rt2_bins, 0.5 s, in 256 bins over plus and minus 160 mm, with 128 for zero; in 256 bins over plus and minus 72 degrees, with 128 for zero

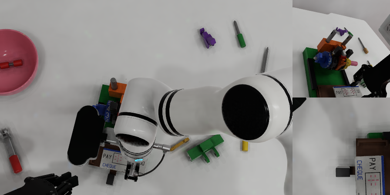R 272 17 65, -2 4 -100, 96 -28 -3, 39. L 233 134 172, 36 -77 -53, -48 -64 60, 15. Camera 102 9 1035, 30 -3 -95, -9 -100 0

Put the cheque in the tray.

0 136 139 120 126 128 127 255 128 128 128 128 128 128 196
